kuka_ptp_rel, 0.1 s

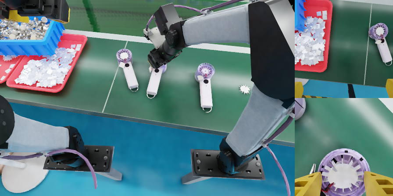R joints 30 102 64 -21 0 -11, 373 -20 70, 45 25 -86, 63 -77 10, 45. L joints 13 78 98 -83 5 11, 278 277 305, 45 1 -89, 0 -100 -1, 90. Camera -90 -3 549, 51 4 -86, 4 -100 -2

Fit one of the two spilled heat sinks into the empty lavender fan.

R: PTP_REL {A1 0.10, A2 0.19, A3 0.36, A4 -0.31, A5 0.25, A6 -0.01}
R: GRIP(37.9)
L: GRIP(89.7)
